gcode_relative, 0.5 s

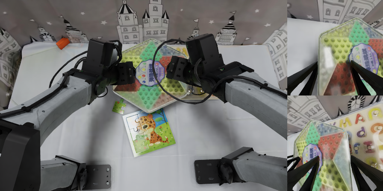R 315 -101 91, 53 21 -82, -16 -93 -34, 76. L 330 87 69, 51 -34 -79, -14 -94 32, 76. Camera 10 38 684, 35 -3 -94, -4 -100 1

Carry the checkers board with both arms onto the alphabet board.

T1 G91 G1 X-3.5 Y-41.3 Z-3.4 A-0.4 B0.7 C-6.5 S74.5
T2 G91 G1 X13.7 Y-56.5 Z3.8 A-1.4 B-0.1 C-9.5 S74.7
